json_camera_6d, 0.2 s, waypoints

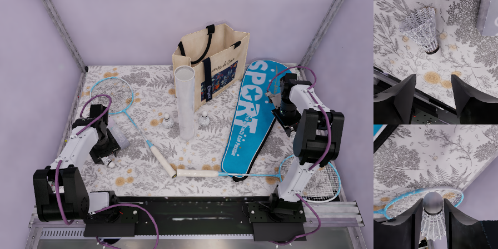R 428 26 991, 27 49 83, 90 -43 -4, 30. L -311 130 950, -20 38 90, 81 -45 37, 50. Camera 961, -2 -51 -86
{"right": {"position": [0.428, 0.026, 0.991], "rotation": [-0.340, -0.757, 0.557, 0.901, -0.432, -0.036], "gripper": 0.030}, "left": {"position": [-0.311, 0.130, 0.950], "rotation": [-0.548, -0.807, 0.219, 0.812, -0.450, 0.372], "gripper": 0.050}}

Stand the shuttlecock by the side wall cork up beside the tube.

{"right": {"position": [0.378, 0.008, 0.980], "rotation": [-0.418, -0.836, 0.355, 0.829, -0.511, -0.228], "gripper": 0.000}, "left": {"position": [-0.313, 0.125, 0.942], "rotation": [-0.292, -0.898, 0.329, 0.935, -0.195, 0.297], "gripper": 0.050}}
